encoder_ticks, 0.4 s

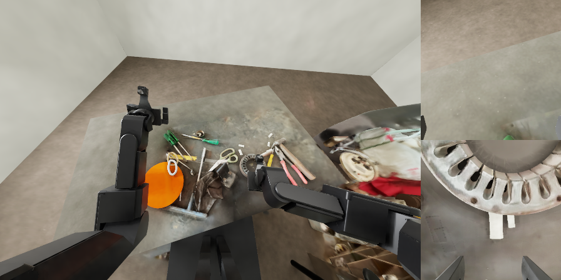R joints -13 37 72 -120 -36 -79 77, 307 -170 53, 0 1 -100, -9 -100 -1, 43. L joints 7 -10 2 107 1 -2 -55, 594 276 217, 86 10 -50, 2 -99 -16, 99. Torso joints 40. Base. Camera 219 25 604, 50 0 -87, 0 -100 0
1898,2466,2869,685,1640,1154,2927,43,2133,1930,2073,3260,2065,2026,1426,99,40,0,0,2048

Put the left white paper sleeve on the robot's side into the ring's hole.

1905,2462,2860,700,1597,1163,2880,44,2133,1930,2073,3260,2065,2026,1426,99,40,0,0,2048
